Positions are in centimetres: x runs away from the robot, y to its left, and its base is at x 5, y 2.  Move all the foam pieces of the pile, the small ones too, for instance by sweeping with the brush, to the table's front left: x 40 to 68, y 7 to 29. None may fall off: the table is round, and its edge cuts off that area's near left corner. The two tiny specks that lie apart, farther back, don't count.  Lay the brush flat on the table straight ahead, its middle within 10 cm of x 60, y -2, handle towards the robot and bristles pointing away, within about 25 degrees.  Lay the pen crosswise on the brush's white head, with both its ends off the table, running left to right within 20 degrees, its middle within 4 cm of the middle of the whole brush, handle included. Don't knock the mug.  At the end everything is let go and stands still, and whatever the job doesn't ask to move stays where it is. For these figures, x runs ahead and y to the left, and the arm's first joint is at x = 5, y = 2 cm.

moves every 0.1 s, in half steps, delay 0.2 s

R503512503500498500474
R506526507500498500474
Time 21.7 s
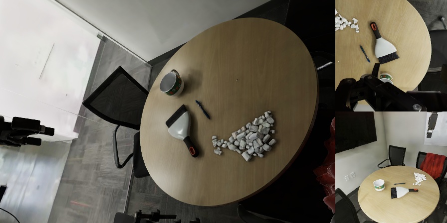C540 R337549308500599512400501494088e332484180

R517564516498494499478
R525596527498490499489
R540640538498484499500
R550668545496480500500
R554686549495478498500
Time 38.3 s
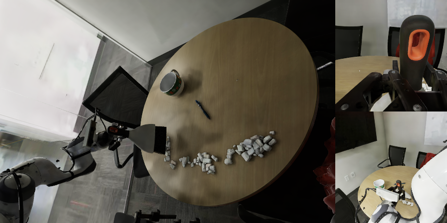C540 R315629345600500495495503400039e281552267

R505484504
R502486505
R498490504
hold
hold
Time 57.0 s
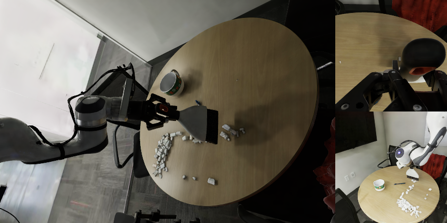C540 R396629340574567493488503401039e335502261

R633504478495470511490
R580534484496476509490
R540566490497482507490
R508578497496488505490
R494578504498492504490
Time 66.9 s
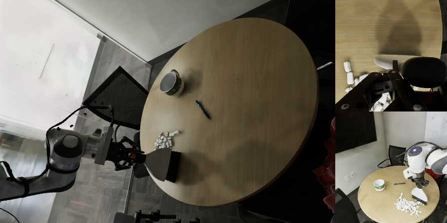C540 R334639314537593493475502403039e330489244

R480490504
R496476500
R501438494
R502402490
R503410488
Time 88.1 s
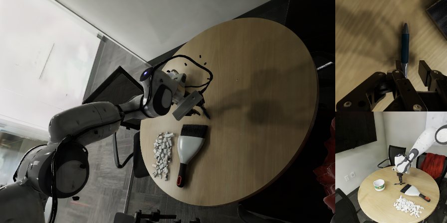C540 R382686369499600497410498456030e360548282

R506518525507502499500
R506516525507502499500
R504516520507502499500
R502512514
R500508509
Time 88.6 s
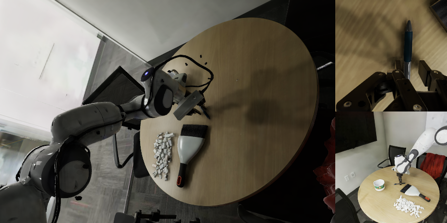C540 R382688371500600498410499456030e361549282

R500504504
hold
R497504497
R497504497
R497504497
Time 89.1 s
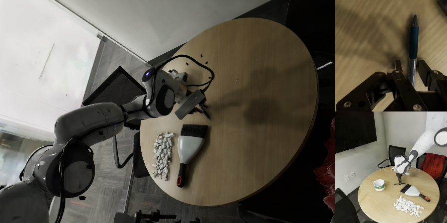C540 R383688373500600500410500456030e361551282

R497498497497500501470
R497494497497500501470
R498496495497500501474
R498496495497500501484
R497490492497500501490
R497490492497500501490
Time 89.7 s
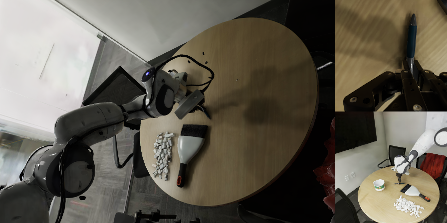C540 R383688373500600500410500456011e361551282

R497476492497500501490
R497462492
R496426489
R494390489
R482378459497486501490
R465378422495472502490
R444406373493452501490
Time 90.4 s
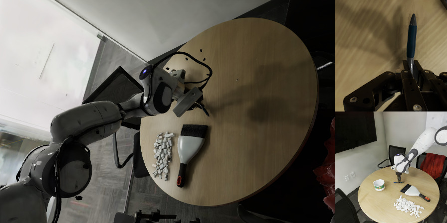C540 R384681376501600503410502456010e360546281

R430434340493436501490
R419456307495420502490
R410464287495410502490
R409464285496410500490
R413458291497412501490
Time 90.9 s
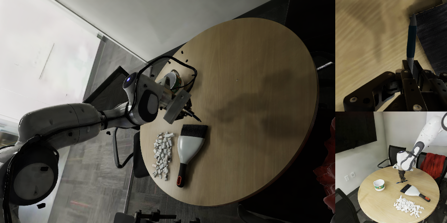C540 R375674360501600501427501431010e360529276

R427460319497424501490
R438464346497436501490
R462488390500454500490
R478510424500470500490
R494516451500480500490
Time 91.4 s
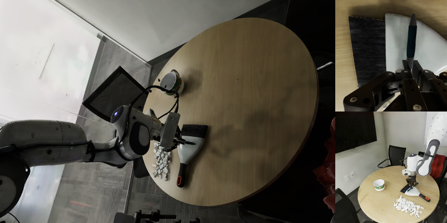C540 R361675332500600500465500406010e359516269

R502518468499486497490
R503512479499488497490
R502508486499490497490
R502502490499492497490
R503496493501492498490
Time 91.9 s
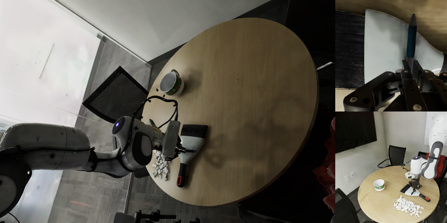C540 R358679325499600500472499404010e359517269

R505492494501492498490
R505492494501492498490
R506492492499492497490
R506492492499492497490
R506492492499492497490
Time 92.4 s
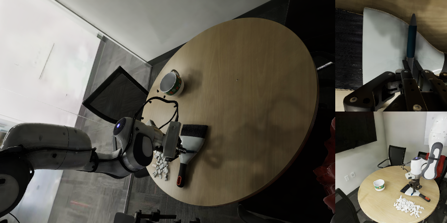C540 R358680325499600500472500404010e359518270

R503490493
R501490494
R501490494
R501490494
R499492493
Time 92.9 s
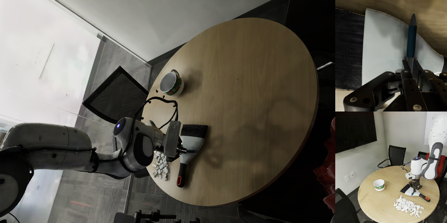C540 R359680325500600500475500403010e359518270

R499494493
R501496494
R500498496
hold
hold
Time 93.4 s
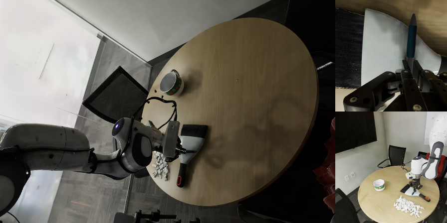C540 R359679324500600500476500403010e359517269

hold
hold
R499502502500502500524
R499502502500502500524
R499502502500502500523
R499502502500502500513
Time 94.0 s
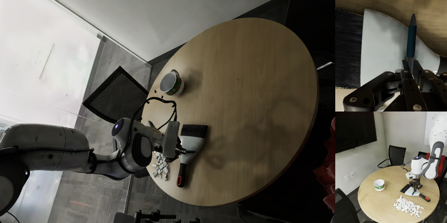C540 R359679324500600500476500403016e359516269

hold
hold
hold
hold
hold
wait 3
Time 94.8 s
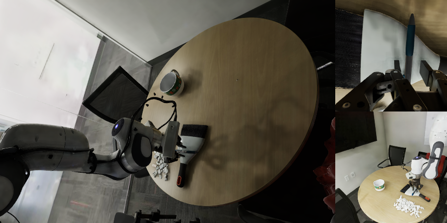C540 R359679324500600500475500403034e359516269

R502488501
R502474501
R502434501
R501398498
R498364495
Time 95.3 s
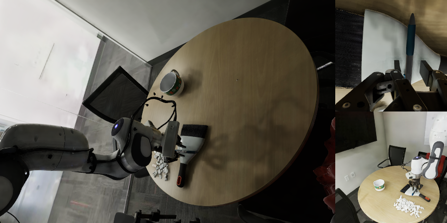C540 R359678325500600500475500403034e358515268

R497344488
R498378479
R501422474497494501500
R500464471497494503500
R496490476498494504500
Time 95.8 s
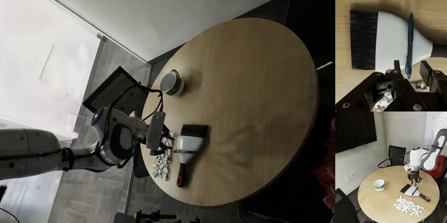C540 R359658328502600501473501404034e357503258

R495498482498494505500
R497498488498494504500
R499496493
R500496496
R499494497
